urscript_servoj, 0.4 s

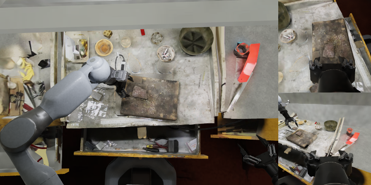R joints -132 49 108 123 51 -35 -55, 295 -434 233, 73 34 -60, 41 -91 -2, 90. L joints 143 55 -95 -77 -45 17 57, 532 66 95, -7 -41 -91, -99 17 0, 76. Camera 307 18 1215, 18 1 -98, 2 -100 0
servoj([-2.3040, 0.8576, 1.8912, 2.1406, 0.8911, -0.6178, -0.9658]) # right
rq_move(0) # right
servoj([2.4983, 0.9573, -1.6556, -1.3451, -0.7818, 0.3003, 1.0030]) # left
rq_move(40) # left

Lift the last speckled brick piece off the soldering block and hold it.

servoj([2.4953, 0.9614, -1.6613, -1.3597, -0.7874, 0.3105, 0.9972]) # left
rq_move(38) # left
